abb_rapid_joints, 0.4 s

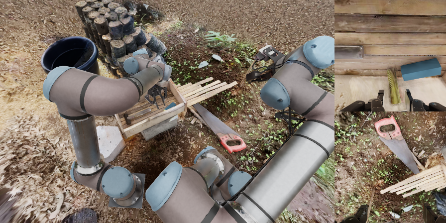R joints 45 -126 110 -95 -71 -42, 374 -314 502, 48 -1 -88, -1 100 -2, 87. L joints 73 -67 99 -91 -122 -214, 442 104 192, -58 -38 -72, 47 -88 7, 36. Camera -131 47 1064, 52 2 -85, 4 -100 0
T_ROB_R: MoveAbsJ [45.3,-126.1,110.1,-94.9,-71.2,-41.8], vmax, fine, tool0;
T_ROB_R: g_MoveTo 87.4;
T_ROB_L: MoveAbsJ [72.9,-67.5,99.1,-90.5,-122.0,-214.3], vmax, fine, tool0;
T_ROB_L: g_MoveTo 36.5;

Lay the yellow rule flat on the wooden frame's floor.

T_ROB_L: MoveAbsJ [71.6,-67.9,102.5,-94.3,-122.7,-215.5], vmax, fine, tool0;
T_ROB_L: g_MoveTo 36.4;
